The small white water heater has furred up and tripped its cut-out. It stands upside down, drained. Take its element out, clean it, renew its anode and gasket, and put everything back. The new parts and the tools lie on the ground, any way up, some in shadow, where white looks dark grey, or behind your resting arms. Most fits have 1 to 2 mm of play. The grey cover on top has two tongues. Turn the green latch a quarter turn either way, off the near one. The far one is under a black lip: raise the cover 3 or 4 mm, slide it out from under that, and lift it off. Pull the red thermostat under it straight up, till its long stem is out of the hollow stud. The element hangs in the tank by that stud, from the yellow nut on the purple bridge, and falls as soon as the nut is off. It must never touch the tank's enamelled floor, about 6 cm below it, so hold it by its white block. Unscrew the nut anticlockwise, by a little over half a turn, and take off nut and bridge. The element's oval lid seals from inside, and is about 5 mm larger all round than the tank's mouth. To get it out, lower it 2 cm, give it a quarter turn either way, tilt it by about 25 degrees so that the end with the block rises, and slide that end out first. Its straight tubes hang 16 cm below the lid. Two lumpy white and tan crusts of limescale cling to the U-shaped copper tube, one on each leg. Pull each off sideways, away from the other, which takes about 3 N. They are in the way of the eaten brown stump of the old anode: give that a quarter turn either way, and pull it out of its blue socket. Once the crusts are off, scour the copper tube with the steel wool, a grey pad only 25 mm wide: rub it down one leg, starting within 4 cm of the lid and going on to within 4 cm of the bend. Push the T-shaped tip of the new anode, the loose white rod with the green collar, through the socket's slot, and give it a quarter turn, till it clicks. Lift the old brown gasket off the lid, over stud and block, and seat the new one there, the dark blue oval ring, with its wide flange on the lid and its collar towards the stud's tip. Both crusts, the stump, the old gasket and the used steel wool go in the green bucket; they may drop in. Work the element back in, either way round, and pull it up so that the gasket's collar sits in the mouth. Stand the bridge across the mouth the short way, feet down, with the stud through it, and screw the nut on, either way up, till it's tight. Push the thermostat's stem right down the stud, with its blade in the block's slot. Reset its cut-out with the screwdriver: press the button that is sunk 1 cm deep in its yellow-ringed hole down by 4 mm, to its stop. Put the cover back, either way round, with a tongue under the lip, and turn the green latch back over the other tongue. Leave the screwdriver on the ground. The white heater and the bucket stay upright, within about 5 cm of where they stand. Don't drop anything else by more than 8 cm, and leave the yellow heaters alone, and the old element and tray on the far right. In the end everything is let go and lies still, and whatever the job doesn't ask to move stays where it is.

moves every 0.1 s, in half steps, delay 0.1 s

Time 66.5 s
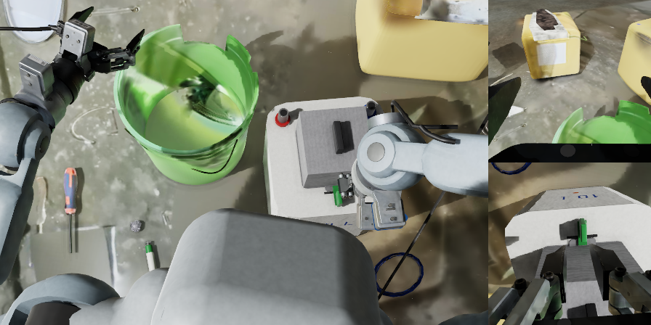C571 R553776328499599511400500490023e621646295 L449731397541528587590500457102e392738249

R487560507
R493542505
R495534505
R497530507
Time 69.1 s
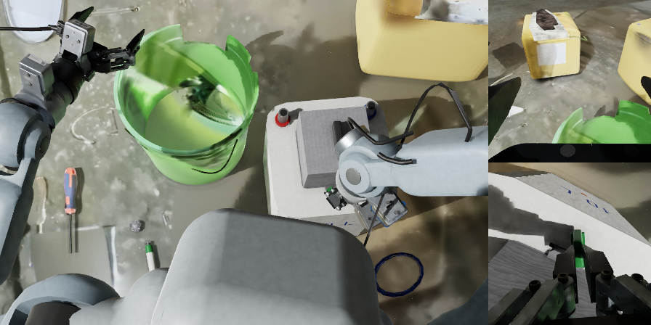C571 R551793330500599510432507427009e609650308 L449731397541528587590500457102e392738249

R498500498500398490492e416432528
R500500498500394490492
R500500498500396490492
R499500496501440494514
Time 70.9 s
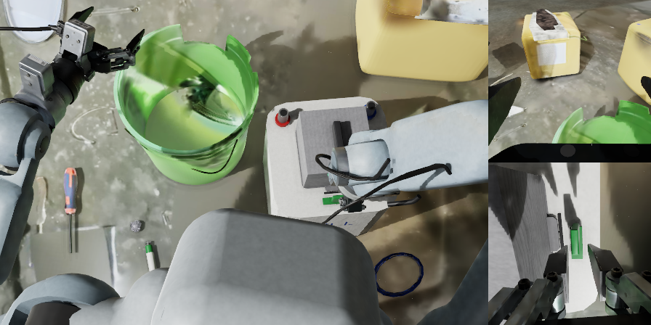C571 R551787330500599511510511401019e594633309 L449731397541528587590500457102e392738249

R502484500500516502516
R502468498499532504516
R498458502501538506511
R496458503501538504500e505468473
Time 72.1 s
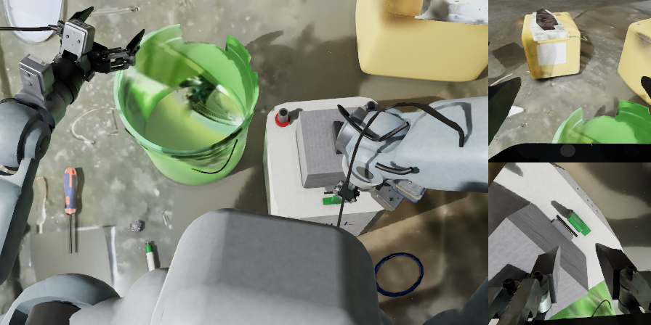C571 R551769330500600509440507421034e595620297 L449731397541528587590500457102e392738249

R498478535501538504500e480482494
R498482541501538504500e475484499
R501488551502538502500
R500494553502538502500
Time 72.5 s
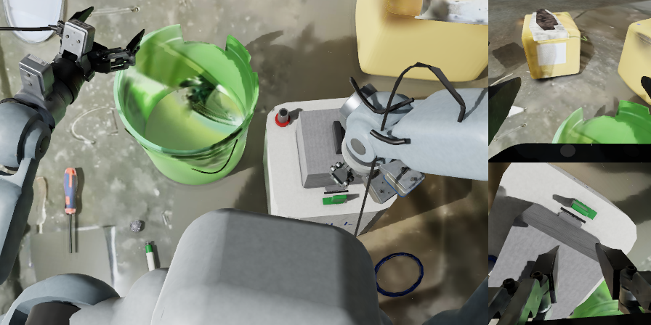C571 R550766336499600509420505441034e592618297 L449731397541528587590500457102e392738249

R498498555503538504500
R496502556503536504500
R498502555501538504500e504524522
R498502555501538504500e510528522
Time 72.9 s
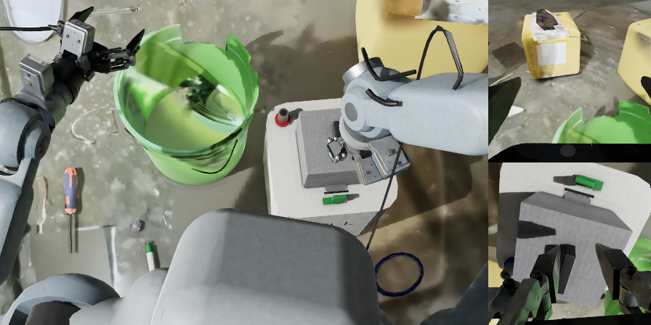C571 R549766345500600509406503465034e590620300 L449731397541528587590500457102e392738249

R496502554501538504500
R496504552503536504500
R498504535502522502500e515524513
R501514518500508500500e527534515
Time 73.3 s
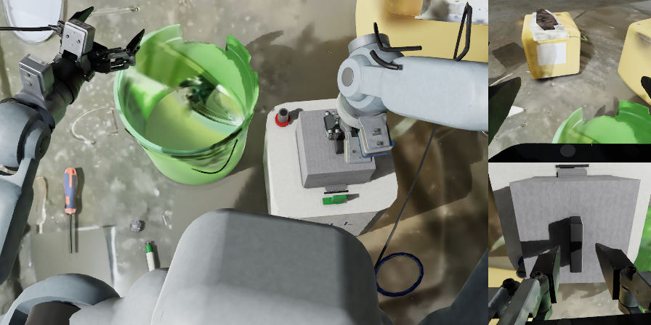C571 R548766354500600510401501487034e590624304 L449731397541528587590500457102e392738249

R496524509500504502500
R498526509
R501514506
R501512506e520524506
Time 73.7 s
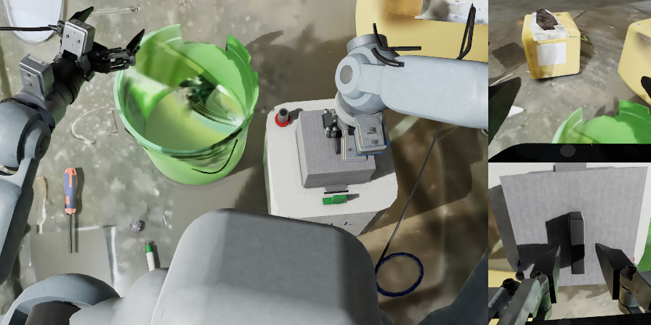C571 R548770355499600510401500489034e593629306 L449731397541528587590500457102e392738249

R501514506e524528508
R498516502
R499514504
R503514504
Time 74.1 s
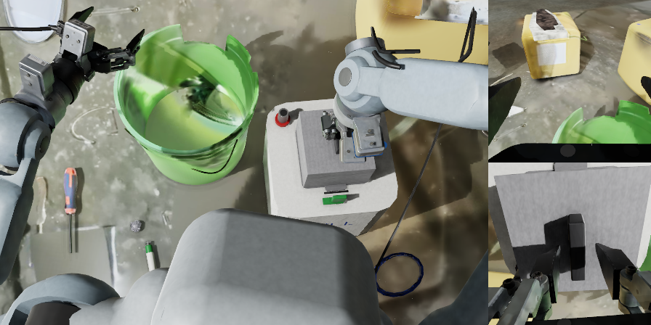C571 R548773355499600510401501489034e596632308 L449731397541528587590500457102e392738249

R503512504
R503506504500502500466e513516504
R503502504500502500466e514514501
R501500504500502500476
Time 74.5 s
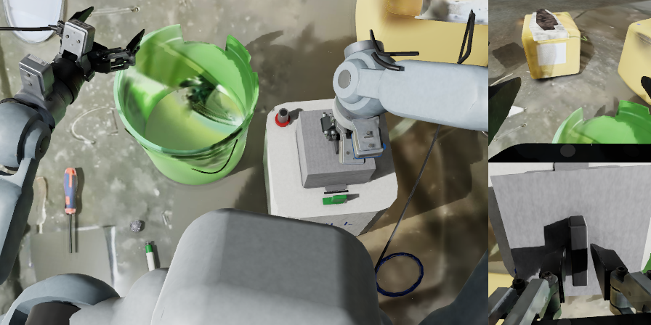C571 R548774355500600510401501489019e596634308 L449731397541528587590500457102e392738249

R501500504500500500487
R501500504500500500487
R501500504500500500487
hold
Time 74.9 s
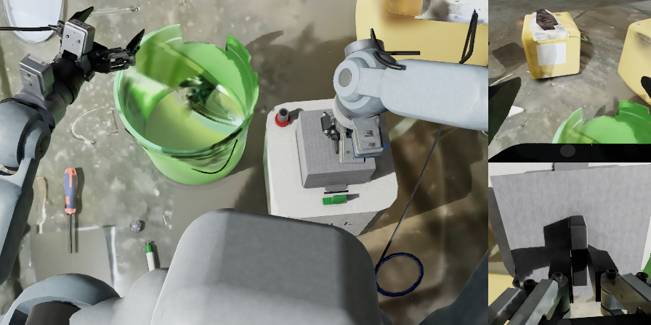C571 R548774355500600509401501489014e597635308 L449731397541528587590500457102e392738249

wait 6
R500498500
hold
R500494500
R500494500
R500494498e513504493
R501496494e515506495
R500498492
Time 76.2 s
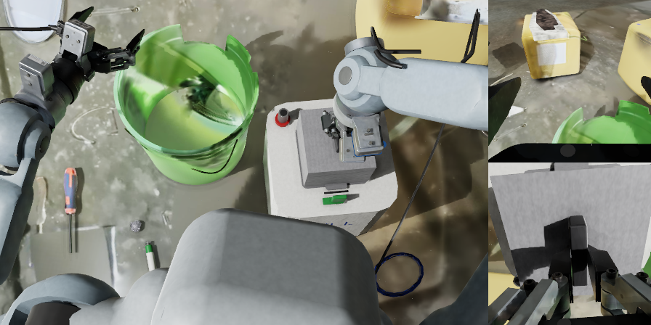C571 R548773355500600509401501490014e598635308 L449731397541528587590500457102e392738249

R500500490
R500498492
R502498491
R503484495
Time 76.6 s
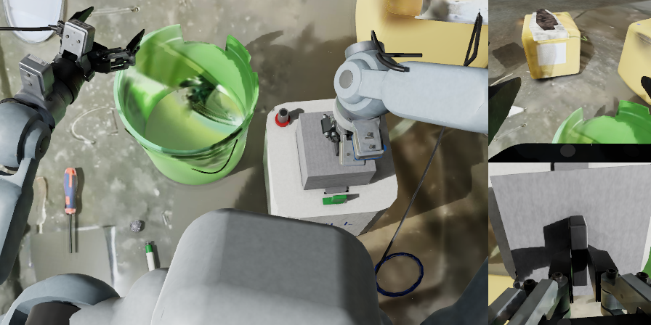C571 R548774354500600509401500489014e599635307 L449731397541528587590500457102e392738249

R502470500
R500458502
R500456502
R500430500
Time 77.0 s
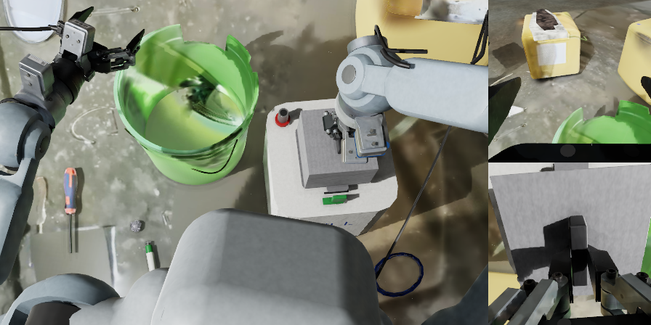C571 R548767353500600509401501489014e600630303 L449731397541528587590500457102e392738249

R500404500
R516394507508502499490
R536400505511504496490
R557440497511506494490
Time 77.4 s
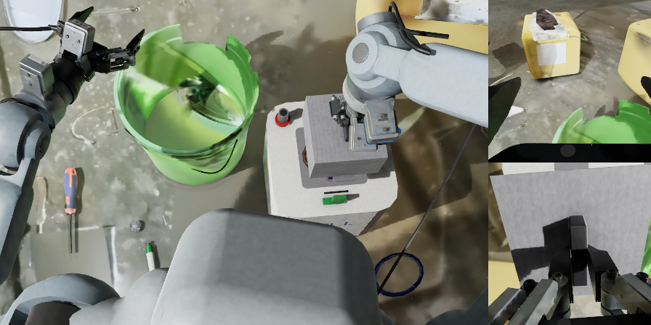C571 R551749353501599512400502491014e603623294 L449731397541528587590500457102e392738249

R570474495511506492490
R577494489511506492490
R551494490507504495490
R550504493503502495490
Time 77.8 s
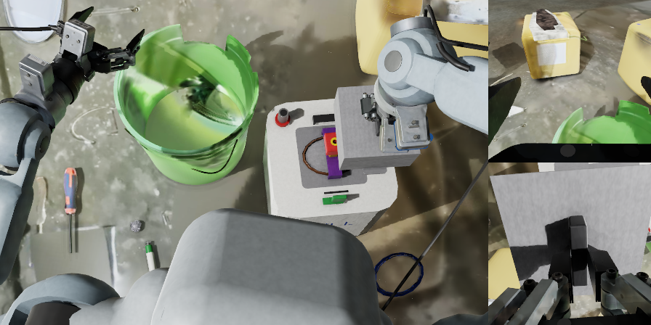C571 R564745353506598519400507495014e609620285 L449731397541528587590500457102e392738249

R562512496503502495490
R574518494501504496490
R548512493
R544520498497500496490
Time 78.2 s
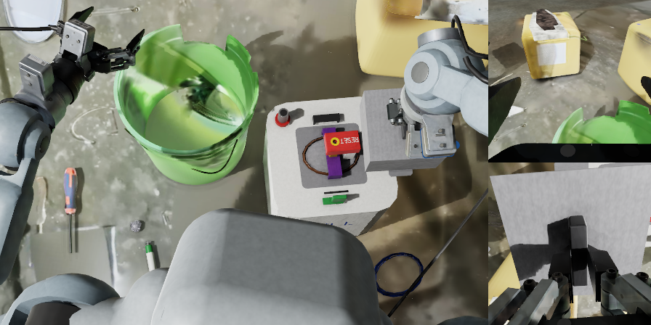C571 R575748352510598520401511496014e615623282 L449731397541528587590500457102e392738249

R554530504495498495490
R566540504495500495490
R545528504e499504504
R541532502496502499490e494502509
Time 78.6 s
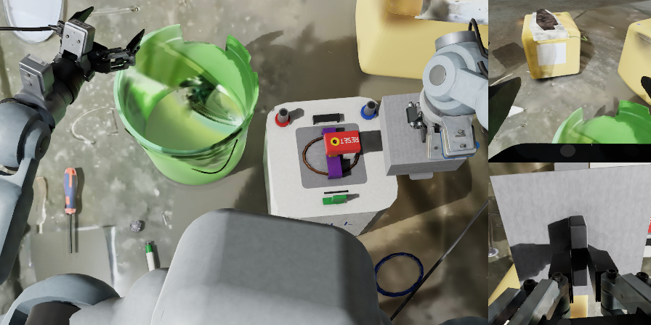C571 R584753353512598518401513494014e617626282 L449731397541528587590500457102e392738249

R551538509
R561550511495500497490
R539536503e495508517
R534538506e488506521
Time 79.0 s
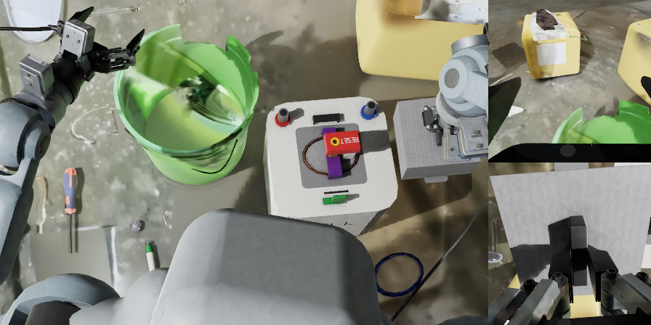C571 R594762354513598514401514494014e618629285 L449731397541528587590500457102e392738249

R541546513
R551560511498500498490
R534544506
R526546507498502502490e487514529
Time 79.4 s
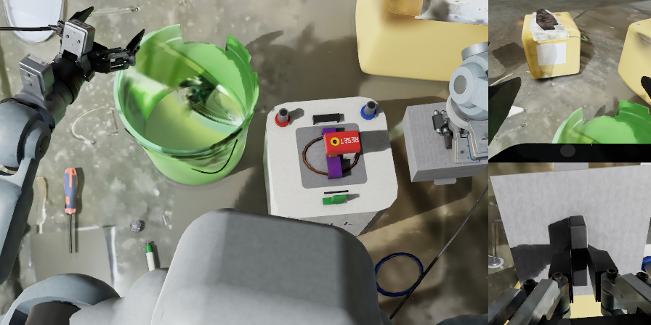C571 R601771357514598514401515492014e617633290 L449731397541528587590500457102e392738249

R525556512e484518536
R536568507498500500490
R525548503
R517550505496500503490
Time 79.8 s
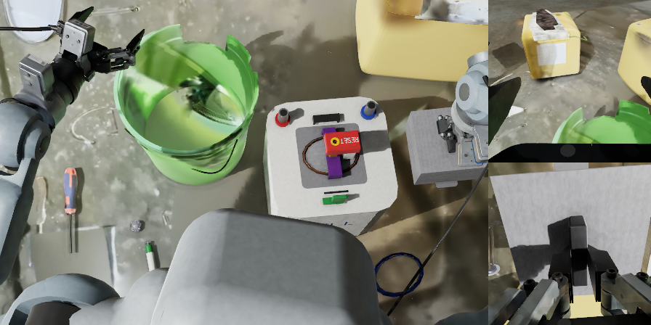C571 R605782358512598513401513492014e616638296 L449731397541528587590500457102e392738249

R514562508497500505490e487534537
R515574505497500505490e482542544
R513550502
R513550502496500501490
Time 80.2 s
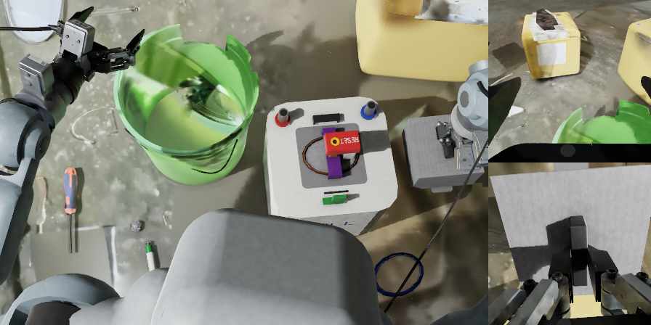C571 R607794359508599511401509492014e614646302 L449731397541528587590500457102e392738249

R507562507497500505490
R507576505497500505490
R507552503
R503550506499498504490
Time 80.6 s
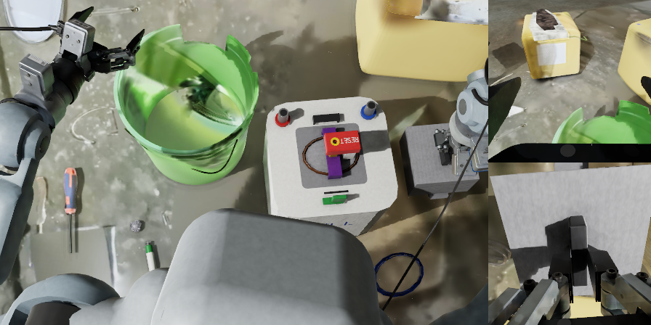C571 R609806359506599508401506491014e614655306 L449731397541528587590500457102e392738249

R500560510e486546525
R505574505499500504490e485558527
R504552499
R509550502500500502490
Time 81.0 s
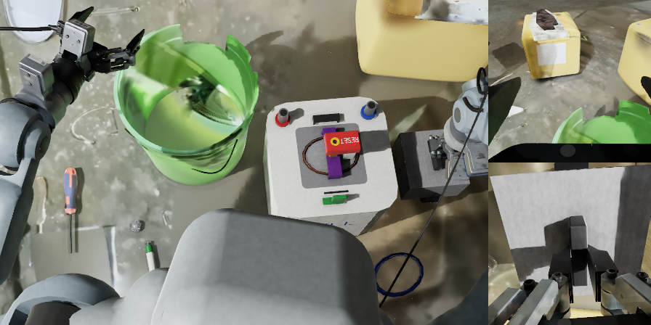C571 R608816361502600508401503490014e612663310 L449731397541528587590500457102e392738249

R501562508503498504490
R500570502
R502562500
R501552504
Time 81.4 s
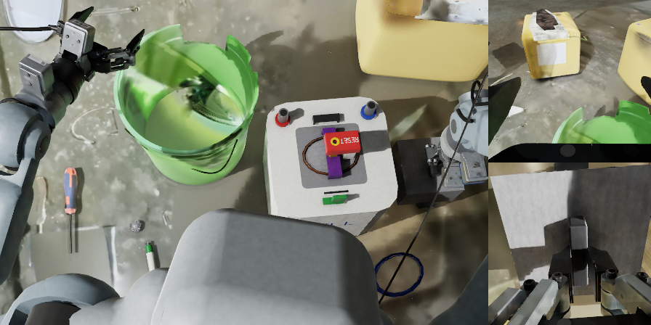C571 R609830361500600508401501490014e611674313 L449731397541528587590500457102e392738249

R501538504
R500528502
R501512504500500502522
R499502504500500502522
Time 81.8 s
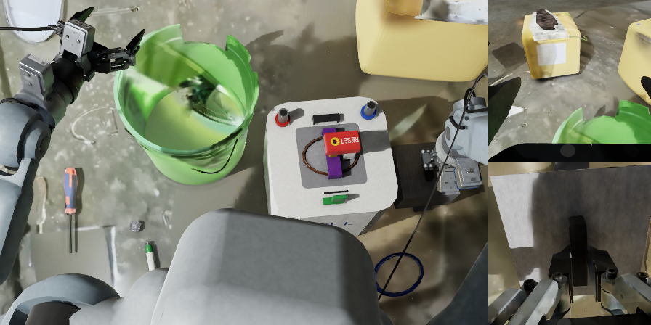C571 R609836361500600509401501490015e609680314 L449731397541528587590500457102e392738249

R500500502500500500519
R500500500500500500506
hold
hold
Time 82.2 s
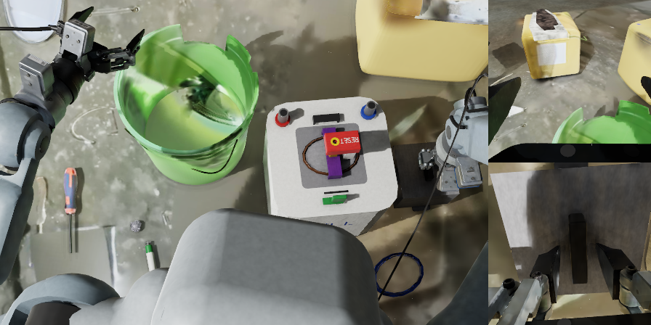C571 R609835361500600509401501490034e610679314 L449731397541528587590500457102e392738249

hold
R500476500
R500452500
R502446502
R504452499
R503474493
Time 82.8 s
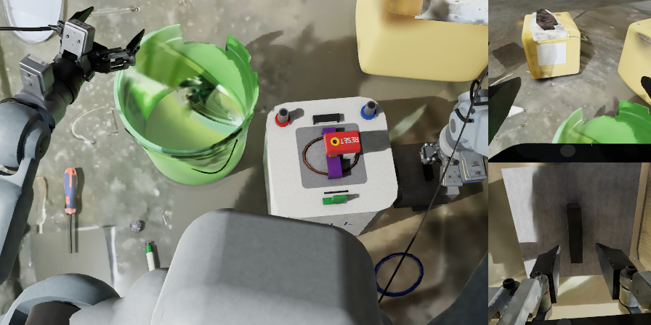C571 R608827362499600509401500490034e611673313 L449731397541528587590500457102e392738249

R503490495
R503500495
R503502495
R503500495
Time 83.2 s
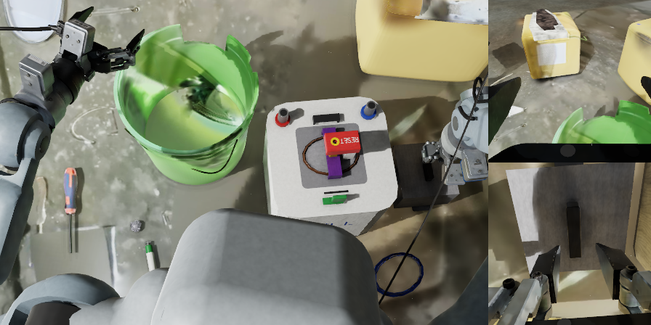C571 R608825362499600509401500489034e611671312 L449731397541528587590500457102e392738249

R503500495
R503500495
R503500495
R503500495
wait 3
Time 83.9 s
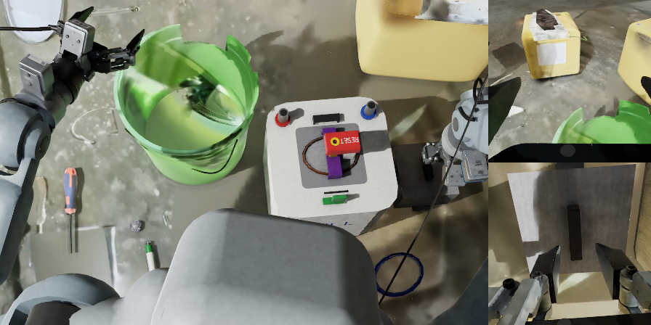C571 R609825361500600509401501490034e612670311 L449731397541528587590500457102e392738249

hold
R490476502500516502500
R478450504500530502500
R467432506503534504500
R460430505503534504500
R462432501501536504500
